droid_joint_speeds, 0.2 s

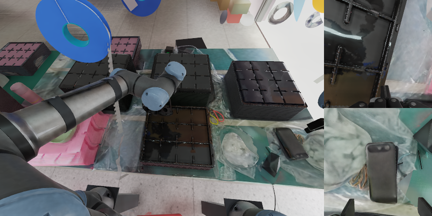R joints -113 -88 -114 -68 90 148, 363 -623 181, 0 0 -100, -16 99 0, 87. L joints -112 -101 -105 -77 110 140, 424 121 147, -7 40 -91, -26 88 41, 1. Camera 76 -1 764, 53 9 -84, 8 -100 -5

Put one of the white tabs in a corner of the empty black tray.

[0.00, 0.00, 0.00, 0.00, 0.00, 0.00, 0.00, -0.12, -0.21, 0.10, 0.01, 0.14, -0.21, 1.00]
